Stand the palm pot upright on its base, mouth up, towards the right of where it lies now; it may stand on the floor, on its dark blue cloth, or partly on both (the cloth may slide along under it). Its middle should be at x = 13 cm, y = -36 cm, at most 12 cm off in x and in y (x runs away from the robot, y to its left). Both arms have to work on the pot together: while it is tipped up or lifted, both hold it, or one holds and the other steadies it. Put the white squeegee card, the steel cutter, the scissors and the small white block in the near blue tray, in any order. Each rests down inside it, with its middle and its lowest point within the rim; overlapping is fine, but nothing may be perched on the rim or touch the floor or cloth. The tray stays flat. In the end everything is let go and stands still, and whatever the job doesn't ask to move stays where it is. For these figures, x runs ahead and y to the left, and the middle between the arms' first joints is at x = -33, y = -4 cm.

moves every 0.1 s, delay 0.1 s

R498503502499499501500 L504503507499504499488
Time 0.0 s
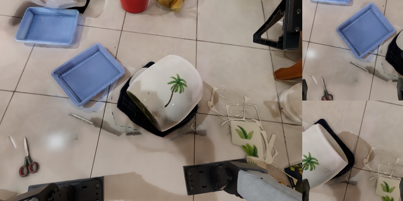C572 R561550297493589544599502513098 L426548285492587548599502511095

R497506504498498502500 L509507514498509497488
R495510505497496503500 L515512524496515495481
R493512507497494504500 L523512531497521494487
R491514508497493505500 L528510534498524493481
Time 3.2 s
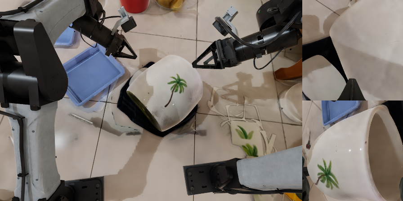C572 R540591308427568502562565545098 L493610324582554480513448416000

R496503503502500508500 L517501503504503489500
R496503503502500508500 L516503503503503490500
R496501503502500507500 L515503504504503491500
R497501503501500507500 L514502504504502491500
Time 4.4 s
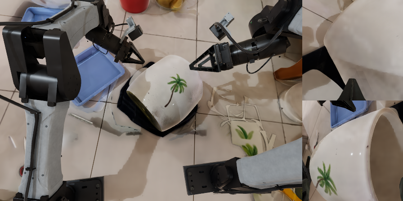C572 R538594308421561501555570545098 L499616324586545476503448414000

R500498503501501504500 L507494502502500495500
R500498503501501503500 L507494503502500495500
R500499503 L507494502502500495500
L506495502502500496500
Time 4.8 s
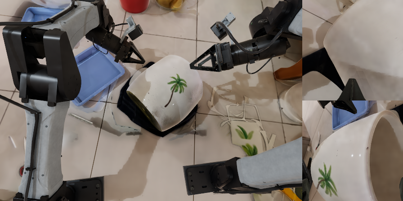C572 R538594308419559502553571545098 L500615324587543476502448414000

L503497502502500497500
L501498501
hold
hold
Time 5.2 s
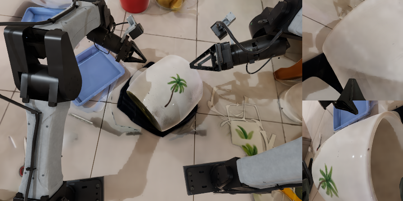C572 R538594308419558502553572545098 L501614324588541476500450414000

hold
R496504500 L501501498
R491507500 L503502496
R484512496 L506503491
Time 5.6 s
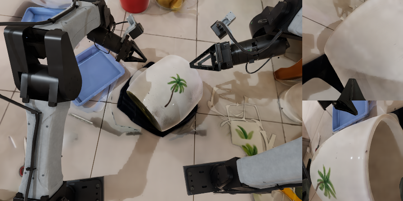C572 R538595310419559505553570548098 L501616325588541477500452412000

R479515494497500500500 L508500488497500501500
R475514492496499501500 L509493488
R476511492495500501500 L508485491
R480507493496501501500 L506481493
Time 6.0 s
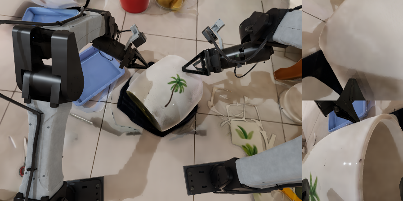C572 R533601310419559504553569549098 L504621321588541475500449414000

R483505493496501501500 L505482495
R488500494496501500482 L503484496
R491496494497501500482 L501485497
R493494495498500500473 L501485498
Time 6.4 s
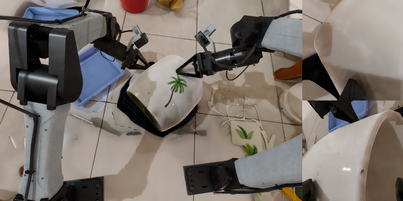C572 R530604309419559504553571547081 L505620320588541476500450414000

R493494495499500500481 L501485498
R495495495499499499472 L501485498
R496498495499500497481 L501485498
R493497492500499495486 L498487493499501500500
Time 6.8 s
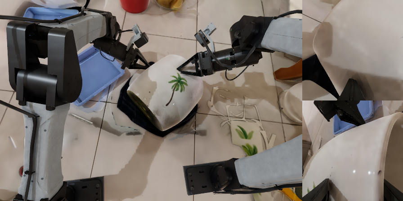C572 R528601309416554504549574546047 L505619320588542476500450413000

R491497488500499494493 L496491489498502500500
R484493481500499493487 L491494484498504499500
R479490477500500492490 L487496480498505498500
R475489474499501492487 L485495478499506498500
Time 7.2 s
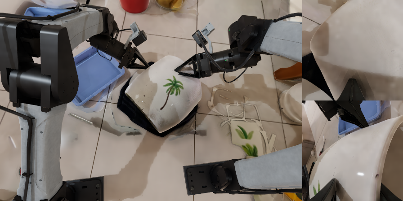C572 R523598304415553504548573549036 L502615317587541473499446416000

R475490473498502491491 L485496477501506497500
R474491474497501492487 L485497475502504498500
R473492473498499492489 L483498473502502498500
R472493472499496492486 L482499469500499500500
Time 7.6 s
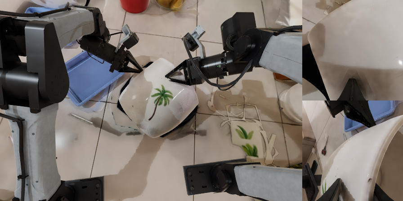C572 R514593296417555502549572549026 L496611310589538473497446416000

R473496473501493491489 L483501467499497500500
R474498472503492491487 L485503463498495501500
R476500471505491490489 L488504461496494501500
R478501470506493490489 L492504460493495501500
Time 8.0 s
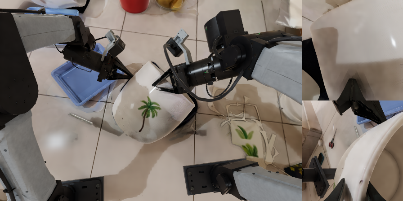C572 R503589284418557492544572554017 L487609301591538485505452412000

R479502472507495490491 L494505460491497501500
R482499475508498490491 L497501464491499501500
R485495481508500490492 L500496468493502500500
R492495492508502492494 L504497477495503500500
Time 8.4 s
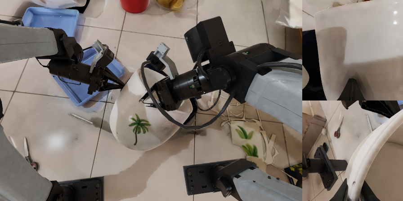C572 R497589274422561486543569558011 L483608294591539487509449415000

R493492497508504494489 L503494481496503499500
R492488497507505497490 L502492482497502498500
R492486498506505498490 L502492483497502498500
R492484499506505499490 L501493485498502498500
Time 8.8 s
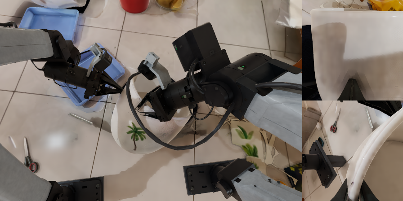C572 R495589271425565487547565559011 L483605289591538485509447416000

R491483498505504501490 L499497489
R491482496505503502490 L498499490
R492480496505503503490 L498500491
R491480495505502503490 L497501491
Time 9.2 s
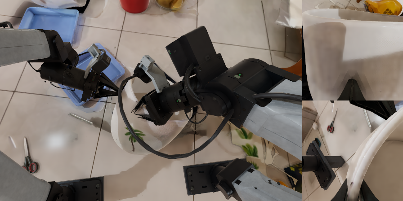C572 R493590269427568489550563559011 L483603287591537484507446416000

R491480495505502504490 L496501491
R490479494504501504490 L495502492500500500500
R491479495504501505490 L495503493
R492478496504501506490 L496503495
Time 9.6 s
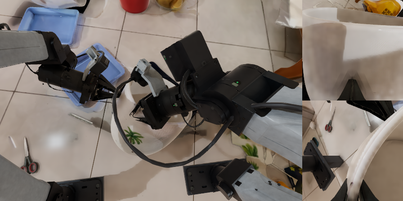C572 R492590268429570490551561560011 L482602285592537484507446416000

R493478498503501506490 L497504497
R493477498503501506490 L497504498
R493477498503501506490 L498504498
R493477498503501506490 L498504498
